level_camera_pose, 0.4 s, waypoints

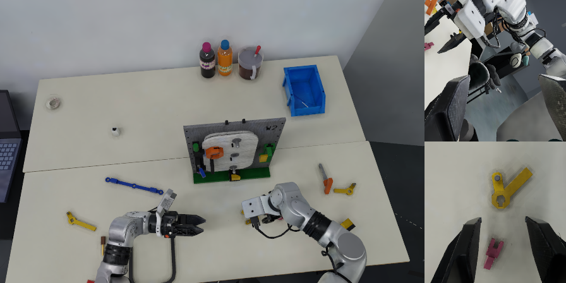R 127 956 226, -25 97 -6, -23 0 97, 40. L -50 838 169, 100 -2 -6, -5 -84 -54, 61. Camera 1017, -2 90 44, 100 2 0
R532739306475597494477500597040 L488710292600498494495416446061

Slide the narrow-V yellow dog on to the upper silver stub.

R529751306475597497479498598040 L488710292600498494495416446062
